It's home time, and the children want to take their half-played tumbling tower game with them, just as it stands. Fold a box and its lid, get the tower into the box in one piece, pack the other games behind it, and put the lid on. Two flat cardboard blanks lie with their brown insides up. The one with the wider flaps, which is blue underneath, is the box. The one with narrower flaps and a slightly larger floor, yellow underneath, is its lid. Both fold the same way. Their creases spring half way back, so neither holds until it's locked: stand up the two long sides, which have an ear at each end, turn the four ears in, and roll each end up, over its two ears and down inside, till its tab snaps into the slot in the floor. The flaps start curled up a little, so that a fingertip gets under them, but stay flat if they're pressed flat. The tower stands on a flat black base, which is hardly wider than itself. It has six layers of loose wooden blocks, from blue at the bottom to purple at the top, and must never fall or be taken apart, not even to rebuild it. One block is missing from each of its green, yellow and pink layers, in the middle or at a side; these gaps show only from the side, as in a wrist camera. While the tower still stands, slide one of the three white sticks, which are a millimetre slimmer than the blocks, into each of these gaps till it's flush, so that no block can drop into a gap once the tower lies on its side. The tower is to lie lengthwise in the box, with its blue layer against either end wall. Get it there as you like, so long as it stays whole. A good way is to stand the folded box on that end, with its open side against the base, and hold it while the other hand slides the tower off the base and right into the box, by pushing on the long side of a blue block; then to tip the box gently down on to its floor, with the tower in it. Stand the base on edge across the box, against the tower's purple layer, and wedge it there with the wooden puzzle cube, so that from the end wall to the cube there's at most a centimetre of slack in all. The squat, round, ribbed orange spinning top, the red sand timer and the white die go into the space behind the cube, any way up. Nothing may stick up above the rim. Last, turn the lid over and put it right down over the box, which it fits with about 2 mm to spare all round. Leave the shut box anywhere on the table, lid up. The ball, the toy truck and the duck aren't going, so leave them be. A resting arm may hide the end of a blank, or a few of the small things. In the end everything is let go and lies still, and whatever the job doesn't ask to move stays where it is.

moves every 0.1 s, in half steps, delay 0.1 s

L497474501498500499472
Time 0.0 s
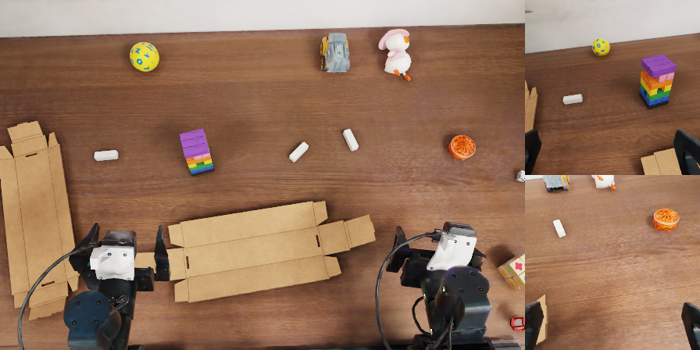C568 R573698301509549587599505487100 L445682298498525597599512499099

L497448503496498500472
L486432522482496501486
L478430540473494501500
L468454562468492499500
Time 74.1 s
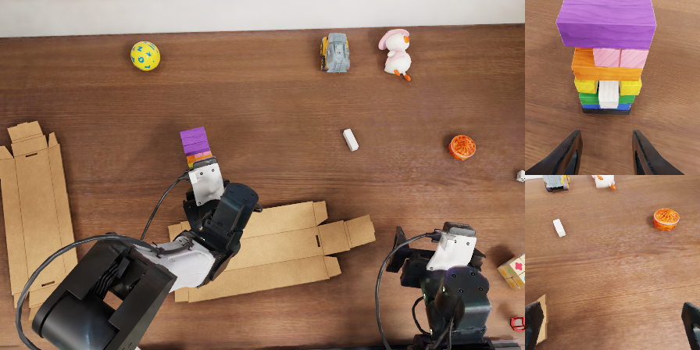C568 R573698301509549587599505487100 L472713330474553581595501530038

hold
hold
L498500505500500500462
L495500511500498500462
L494500513497498501487
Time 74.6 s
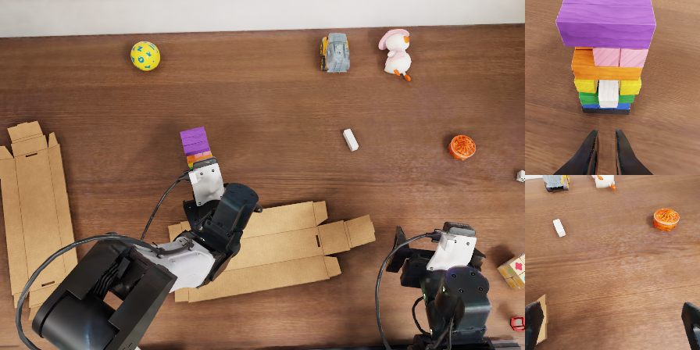C568 R573698301509549587599505487100 L472713330474553581595500530000

L495500517
L494500524
L496498524
L499500522
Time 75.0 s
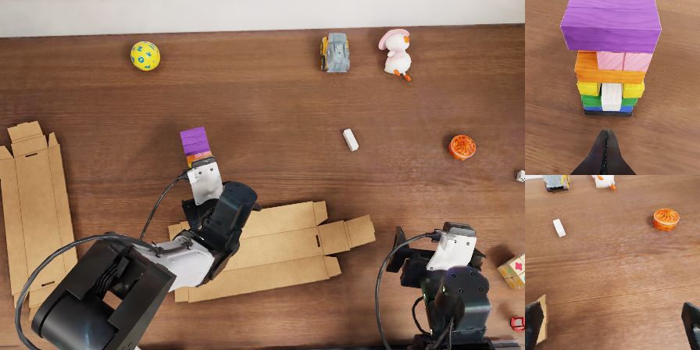C568 R573698301509549587599505487100 L471713331474553581595500531000

L503504517
L503504517
L503504517
L502506514
L500510509
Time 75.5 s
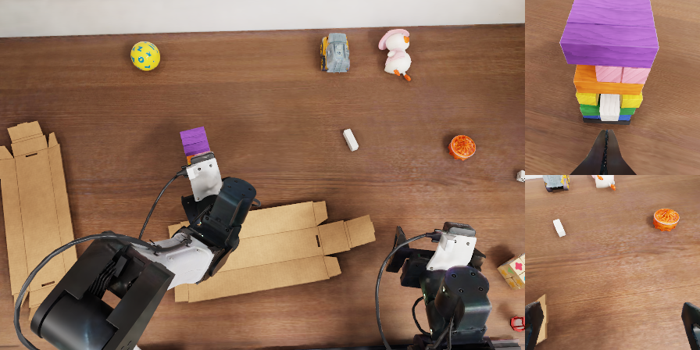C568 R573698301509549587599505487100 L471712332474552581595499531000

L501512503
L501508503
L501502503
hold
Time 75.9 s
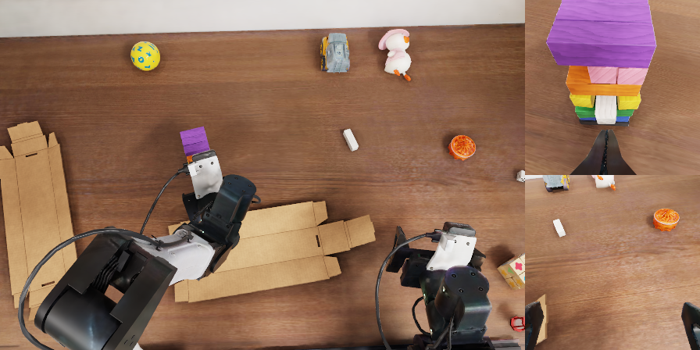C568 R573698301509549587599505487100 L471713333474553580595501530000

L497500501
L498498505
L497498507
L499498508
L497500507
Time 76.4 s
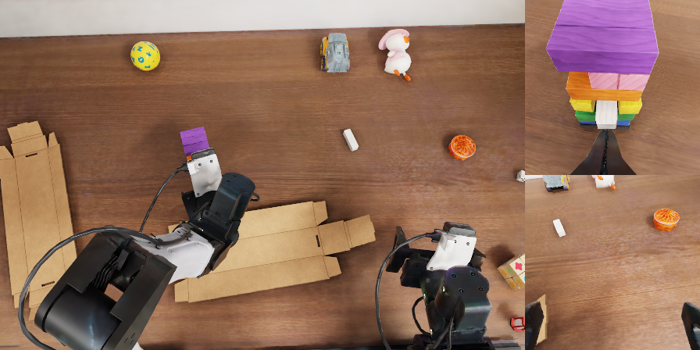C568 R573698301509549587599505487100 L471713334474553580595501530000

L499500508
L499498508
L499498508
L498498505
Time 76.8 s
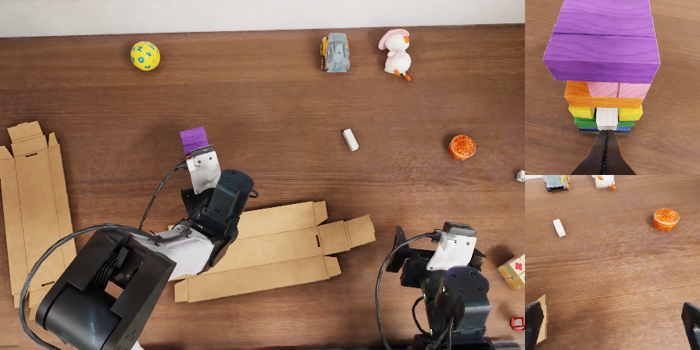C568 R573698301509549587599505487100 L470713335474554580595501530000

hold
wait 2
L501498503
L498498505
L498498505
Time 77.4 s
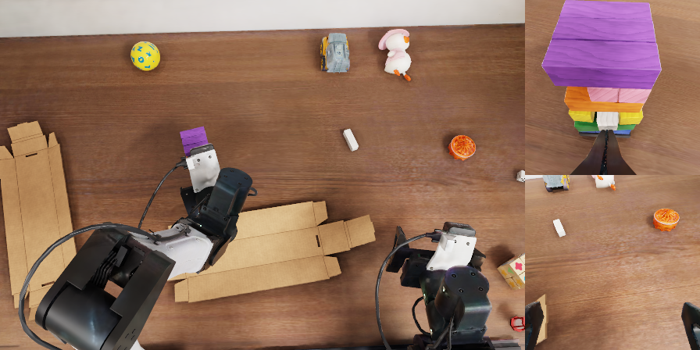C568 R573698301509549587599505487100 L470713336474554580595501530000

L498498505
L499498506
L498498505
L498500504
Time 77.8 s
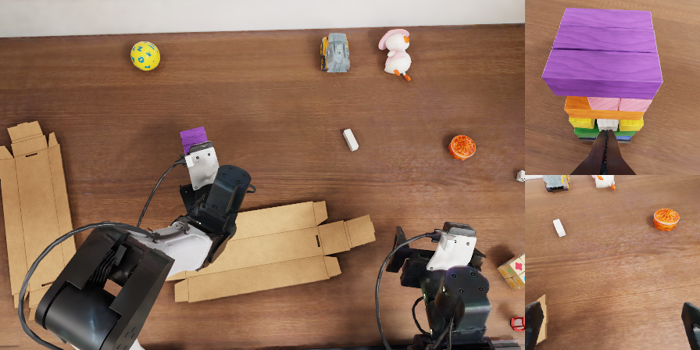C568 R573698301509549587599505487100 L470712337474553580595501530000

hold
hold
hold
R498474504500498500460 L507496475
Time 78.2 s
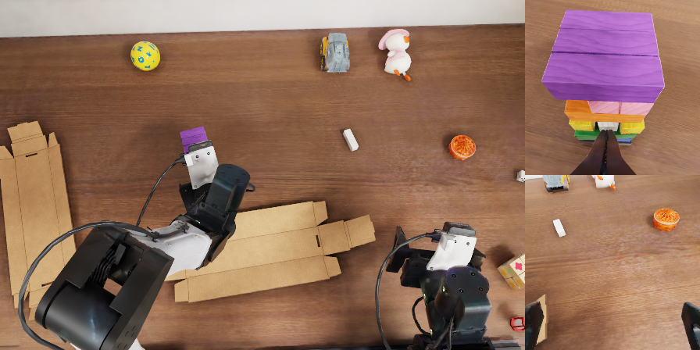C568 R573698301509549587599505487100 L470712337474554580595501530000

R496446505500498500460 L515492452
R484434530498490499461 L490478449496500500500
R474438554499484497479 L464462458496498500500
R466456566495478496491 L445452471495496498500
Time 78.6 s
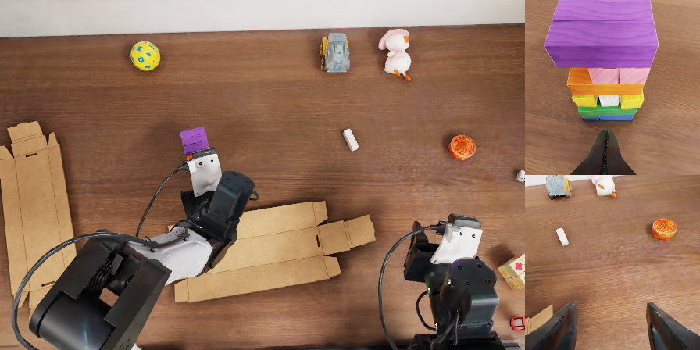C568 R572691304508549587599505488045 L470712332474557578596504528000

R460470570495474498500 L431458478490498498500
R456472575499472497500 L427462481487502499500
R454478578499472497500 L427464483485506500500
R463482554501478498500 L454476486489508500500
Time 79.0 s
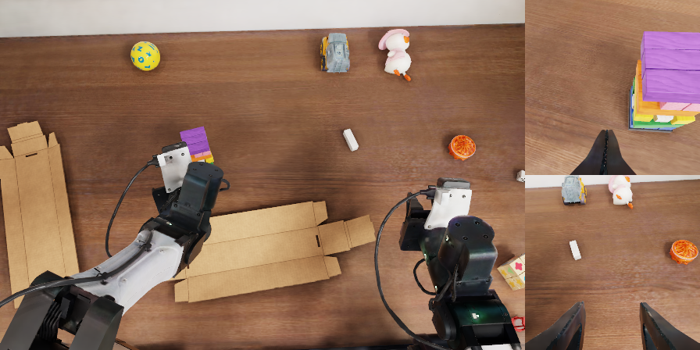C568 R568688316501552585600502498040 L457705330471562573594506533000

R463490554500478500500 L461470485490510498500
R461498564500476500500 L456462481491510496500
R456498579503474499500 L443446481494508495500
R464504556500478500500 L465448495501508494500
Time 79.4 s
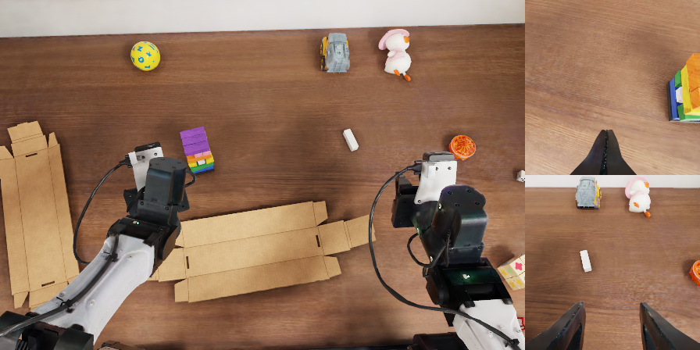C568 R564689326494554584600501507040 L446703326471569566594510532000

R464512552500478500500 L470450489501512494500
R462510562504478500500 L465452476496512494500
R458522571503476499500 L452442465498510495500
R465518548500480500500 L472446483504510495500
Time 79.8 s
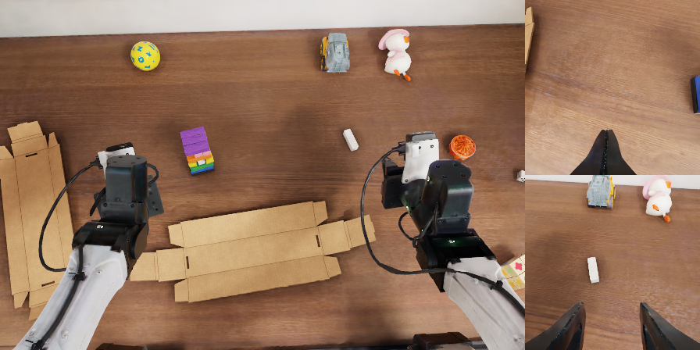C568 R560694336487555582599501515040 L437697321473574561595510530000

R464522545500480500500 L479448478505512494500
R462524551504480500500 L477452463501512492500
R459540558502478501500 L466442452503512493500
R466530537500482500500 L483448475509512495500
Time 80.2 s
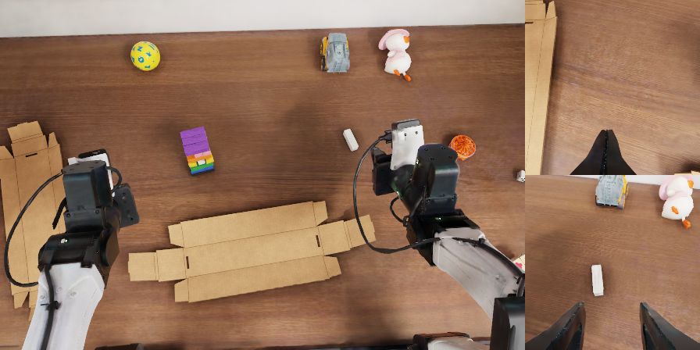C568 R556700344482556581598500522040 L429692314475577558595508530000

R469528530500482500500 L493452475511514496500
R470522528504484502500 L497460468506512496500
R472530529504486502500 L492458464506510496500
R473526521502488501500 L497458477510510498500
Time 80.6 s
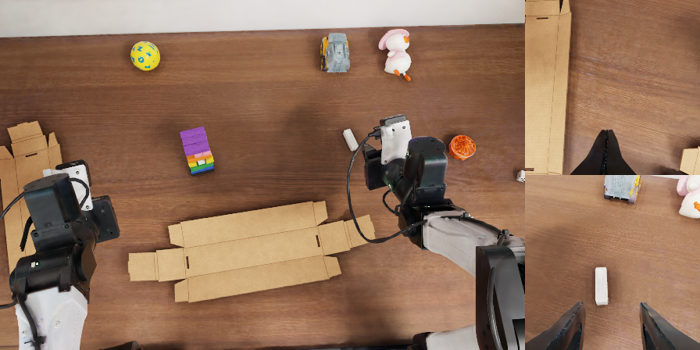C568 R554707349477556579596500527040 L425687307478578559596506528000

R478518514502490501500 L502464481510510498500
R482508512504490502500 L506470481508510497500
R483506508504492502500 L505470483508508497500
R486506507501494503500 L506472487509508500500
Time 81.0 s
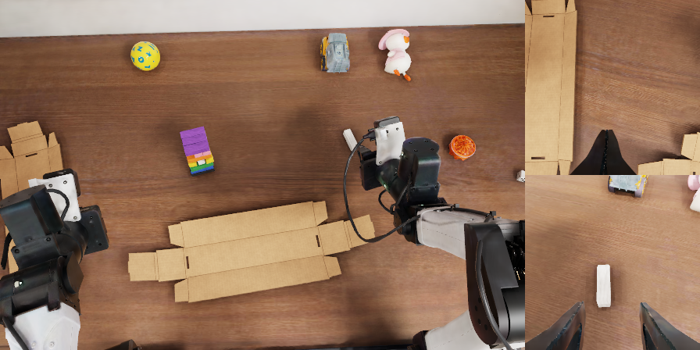C568 R553711350476556579595500530040 L424683303481578560597504526000

R487508505499494502500 L507474490509506500500
R487510505499494502500 L507476490509506500500
R487508505501494503500 L505476489507506499500
R487506505502494501500 L504476491507504499500
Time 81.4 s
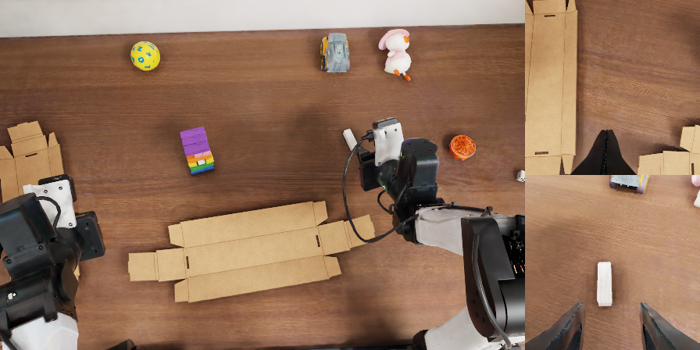C568 R552713351475557578595500530040 L424682300482578560597503525000

R488504503 L506478496509504500500
R488504503 L507482499509504500500
R488502503 L506484501506504501500
R488500503 L506488501504504500500
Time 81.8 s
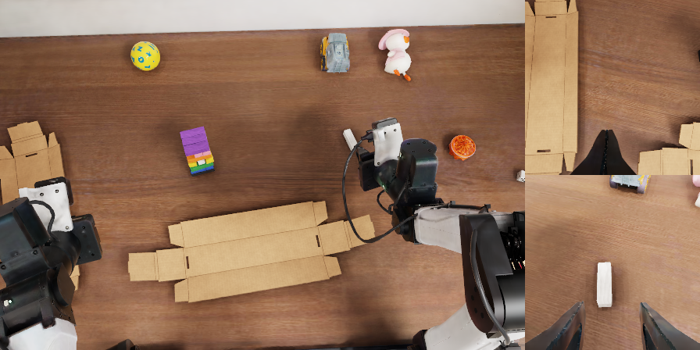C568 R552714351475557579595500531040 L423680299483577561597502524000

R488500503 L506488501504502500500
R488500503 L506488501506502501500
R489498504 L506488501
R492496503 L504492502
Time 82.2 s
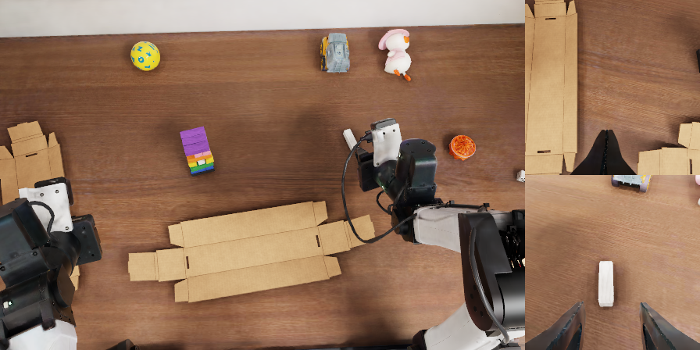C568 R551714351474557578595500532040 L424679299483576563597503523000

R496496505 L504498502
R497498503
hold
hold
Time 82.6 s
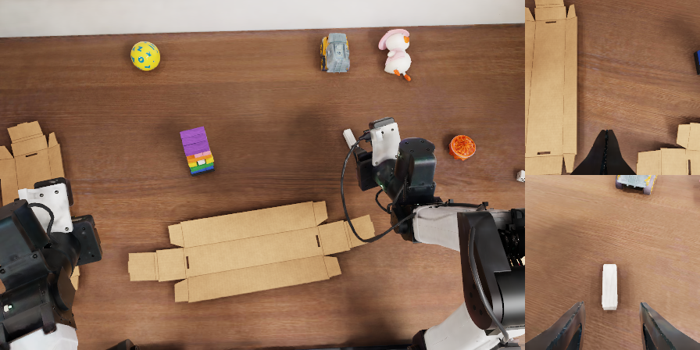C568 R551714351473556578594500533040 L424679299483576563597502523000

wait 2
R494512513
R489524524
R492524518
R498528510
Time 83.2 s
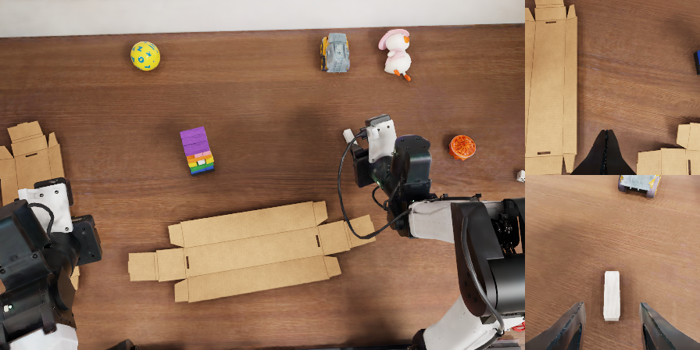C568 R549716354472556578594500534040 L424679299483576563597502523000

R501524507
R502528505
R502528501
R504520502
